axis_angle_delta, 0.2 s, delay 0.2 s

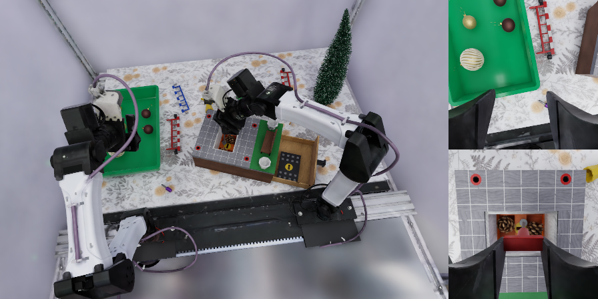R 289 5 170, 25 62 -75, 94 -35 2, 42. L 233 303 250, 73 -14 -66, -18 -98 1, 63. Camera -167 44 881, 46 -3 -89, -11 -99 -2

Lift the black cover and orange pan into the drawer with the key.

right position: -0.8 -0.3 0.6; rotation: -0.73 0.68 0.00 2.3; gripper: 0.0
left rotation: 0.46 -0.89 0.02 0.1; gripper: 6.4
